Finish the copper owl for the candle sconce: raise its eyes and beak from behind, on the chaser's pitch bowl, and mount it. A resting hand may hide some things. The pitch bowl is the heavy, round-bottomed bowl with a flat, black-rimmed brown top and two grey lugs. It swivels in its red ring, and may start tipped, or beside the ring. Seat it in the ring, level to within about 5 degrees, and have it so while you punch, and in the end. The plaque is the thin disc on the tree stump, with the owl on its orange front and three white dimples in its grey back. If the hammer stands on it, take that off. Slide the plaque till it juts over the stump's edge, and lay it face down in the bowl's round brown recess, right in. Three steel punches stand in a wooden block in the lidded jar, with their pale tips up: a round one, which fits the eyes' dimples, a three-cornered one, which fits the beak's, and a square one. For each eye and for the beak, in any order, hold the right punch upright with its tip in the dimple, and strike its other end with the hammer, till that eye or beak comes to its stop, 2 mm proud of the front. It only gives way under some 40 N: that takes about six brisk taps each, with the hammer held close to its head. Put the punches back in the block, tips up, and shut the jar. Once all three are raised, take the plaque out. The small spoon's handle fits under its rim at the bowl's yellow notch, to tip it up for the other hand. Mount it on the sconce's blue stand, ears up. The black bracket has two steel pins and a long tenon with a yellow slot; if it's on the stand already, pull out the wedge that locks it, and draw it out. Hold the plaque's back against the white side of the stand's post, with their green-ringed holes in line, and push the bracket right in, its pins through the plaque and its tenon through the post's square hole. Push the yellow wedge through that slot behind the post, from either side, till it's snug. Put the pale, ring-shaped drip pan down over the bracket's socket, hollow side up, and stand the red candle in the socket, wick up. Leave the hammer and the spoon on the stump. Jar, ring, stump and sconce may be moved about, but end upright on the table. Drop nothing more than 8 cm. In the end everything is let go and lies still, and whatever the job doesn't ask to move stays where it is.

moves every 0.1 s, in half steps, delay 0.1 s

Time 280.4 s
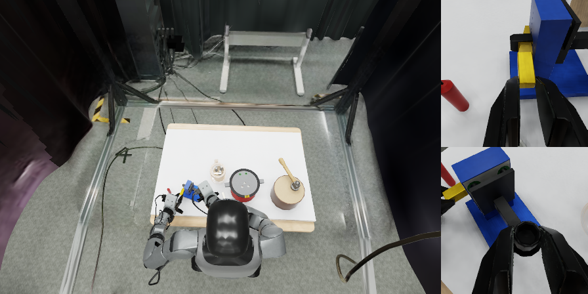C560 R475783355452562562580503559021e536744309 L451788352538538584591500459013e438742277

R519502516504508496490 L488510471
R522502518504510496490 L490510473494502502490
R526502520506510496490 L490512471494502502490
R528502522505510494490 L489512469494502502490
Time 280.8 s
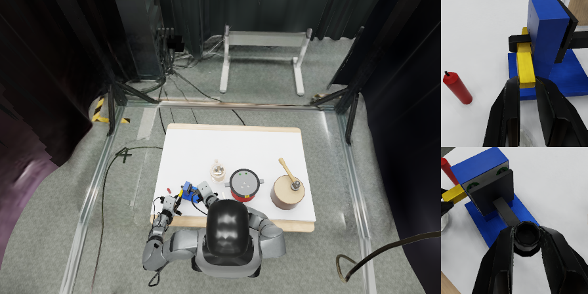C560 R474783354450562561580505560021e536744309 L450788350538537585591500459013e437742275

R528502524505510494490 L490512471494502502490
R530504524505512494490 L492514475492502503490
R532504525507512491490 L492514479492502503490
R532504525507512491490 L492514481492502503490
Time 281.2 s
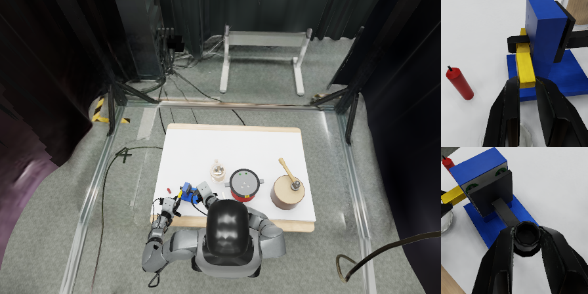C560 R473783353449562560579506561021e536744309 L449787348538536585591501459014e437741274

R532504527507512491490 L494514480492502501490
R532504527507512491490 L494514480492502501490
R532504525507512491490 L494514480492502503490
R532504527507512491490 L494514480492502503490
R532504527507512491490 L494514480492502503490
R532504525505514492490 L494514480492498503490
R532504525505516492490 L495514482492494503490
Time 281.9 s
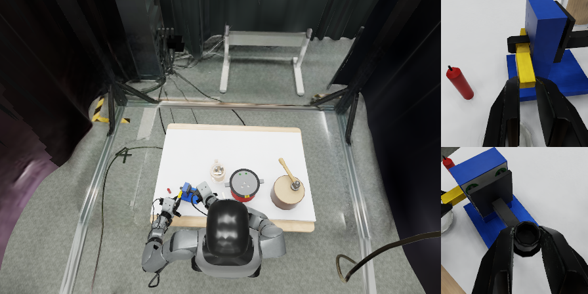C560 R473783353449561560579506561021e536744309 L449787348538536585591500459014e437741274

R532504527505518492490 L495514482492490501490
R534504527505518492490 L493514485492488501490
R532504525505518494490 L493514485492486503490
R532506523505516494490 L491514487494486502490
